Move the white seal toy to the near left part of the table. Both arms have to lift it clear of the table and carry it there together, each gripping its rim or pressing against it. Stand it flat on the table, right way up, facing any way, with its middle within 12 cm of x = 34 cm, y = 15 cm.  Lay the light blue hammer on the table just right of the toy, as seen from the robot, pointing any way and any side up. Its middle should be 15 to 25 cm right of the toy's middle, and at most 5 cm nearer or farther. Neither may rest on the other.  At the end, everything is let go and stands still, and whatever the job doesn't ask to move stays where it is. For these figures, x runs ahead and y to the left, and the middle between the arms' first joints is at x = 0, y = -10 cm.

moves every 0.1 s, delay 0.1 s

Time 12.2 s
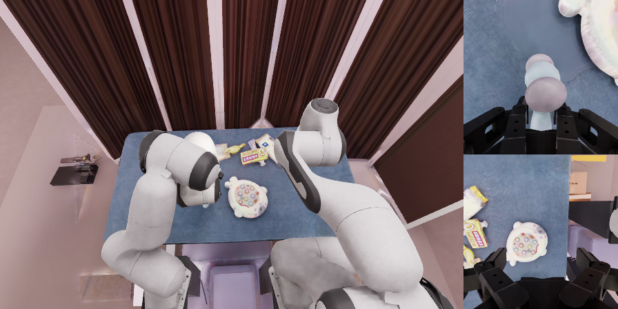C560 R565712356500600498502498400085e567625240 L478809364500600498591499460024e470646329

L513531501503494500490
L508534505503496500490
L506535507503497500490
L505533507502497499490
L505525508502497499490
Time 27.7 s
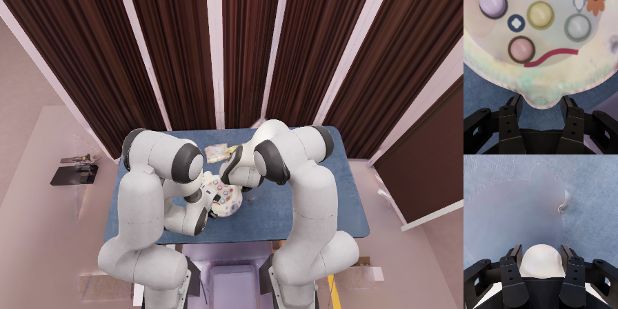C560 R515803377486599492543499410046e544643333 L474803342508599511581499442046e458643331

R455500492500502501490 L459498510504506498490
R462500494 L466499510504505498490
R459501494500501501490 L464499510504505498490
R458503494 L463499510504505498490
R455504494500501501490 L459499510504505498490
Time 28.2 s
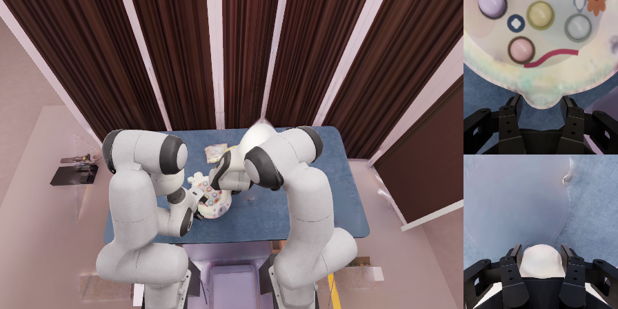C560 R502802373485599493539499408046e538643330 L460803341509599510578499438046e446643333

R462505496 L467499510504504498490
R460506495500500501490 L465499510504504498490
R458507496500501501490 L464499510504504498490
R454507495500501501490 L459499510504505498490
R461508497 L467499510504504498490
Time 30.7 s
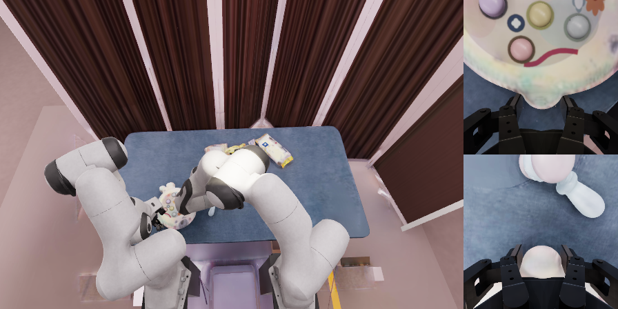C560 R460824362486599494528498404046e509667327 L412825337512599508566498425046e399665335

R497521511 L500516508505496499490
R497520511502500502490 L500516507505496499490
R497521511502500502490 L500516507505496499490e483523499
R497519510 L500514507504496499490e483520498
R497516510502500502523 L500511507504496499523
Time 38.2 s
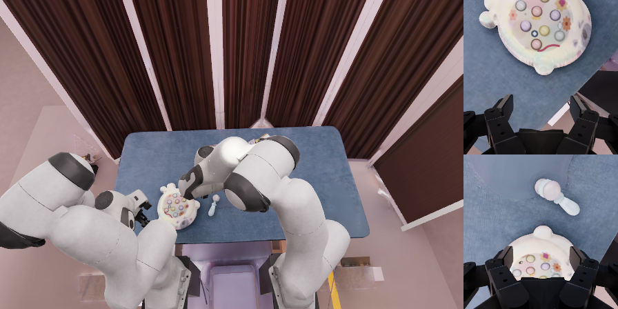C560 R467791367484599495528500404069e524641317 L405790333512599512568500427068e403629296

done
